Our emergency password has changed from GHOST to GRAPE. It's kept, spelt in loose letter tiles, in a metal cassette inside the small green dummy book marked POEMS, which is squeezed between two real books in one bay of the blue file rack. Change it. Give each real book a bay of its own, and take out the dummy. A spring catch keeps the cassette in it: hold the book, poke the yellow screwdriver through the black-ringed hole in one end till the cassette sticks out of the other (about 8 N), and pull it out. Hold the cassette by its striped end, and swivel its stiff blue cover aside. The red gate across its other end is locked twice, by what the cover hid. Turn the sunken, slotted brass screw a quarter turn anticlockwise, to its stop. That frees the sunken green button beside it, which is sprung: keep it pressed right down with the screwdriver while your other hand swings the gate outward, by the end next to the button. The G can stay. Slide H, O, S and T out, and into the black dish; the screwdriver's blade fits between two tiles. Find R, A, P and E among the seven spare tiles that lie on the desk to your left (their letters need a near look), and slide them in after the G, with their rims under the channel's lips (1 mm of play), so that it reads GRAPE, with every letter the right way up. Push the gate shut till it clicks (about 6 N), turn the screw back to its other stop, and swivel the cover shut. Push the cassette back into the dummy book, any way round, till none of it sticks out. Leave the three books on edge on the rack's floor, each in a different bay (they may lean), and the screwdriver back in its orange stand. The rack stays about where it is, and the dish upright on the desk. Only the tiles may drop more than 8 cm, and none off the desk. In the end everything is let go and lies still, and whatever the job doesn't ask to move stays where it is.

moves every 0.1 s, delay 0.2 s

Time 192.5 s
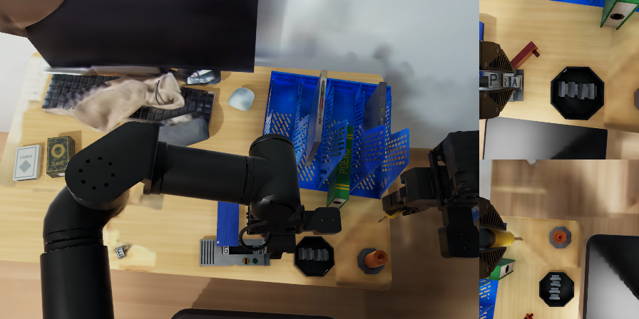C571 R581711298500600500400500500022e637632246 L522750287500600502501502400019e454648291

L506526494e509517498
L502506498
hold
hold
hold
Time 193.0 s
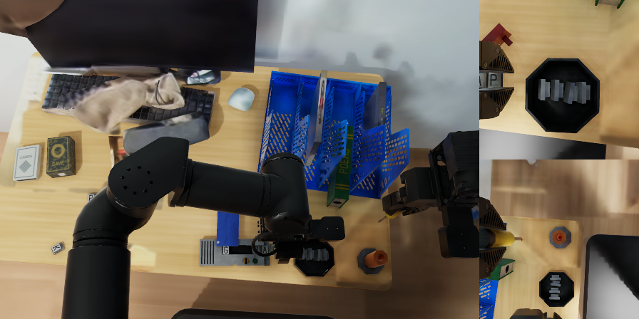C571 R581711298500600500400500500022e637632246 L526764286499600500501500400019e460658290

L498501500
L495501500
L493502499
L494502499
L495502499
L495502499
L495502499
L497502500
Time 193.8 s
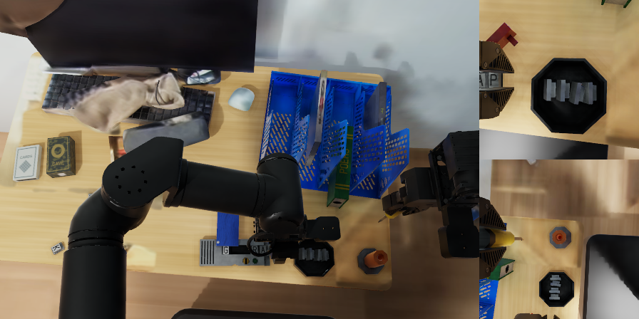C571 R581711298500600500400500500022e637632246 L524764286499600500501500400019e458658290

L497501500
L496501500
L495501500
L496501500
L496501500
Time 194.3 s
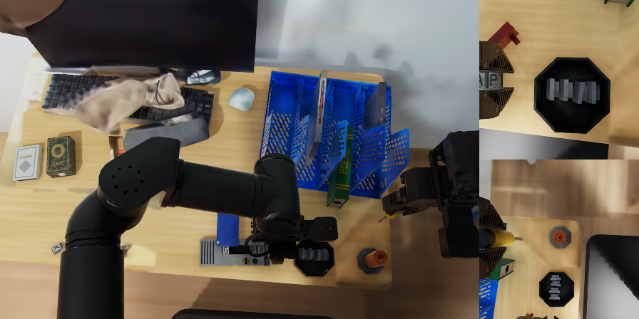C571 R581711298500600500400500500022e637632246 L523764285500600500501500400019e457658290

L495501500
L494501501
L495501501
L495501500
L495501500
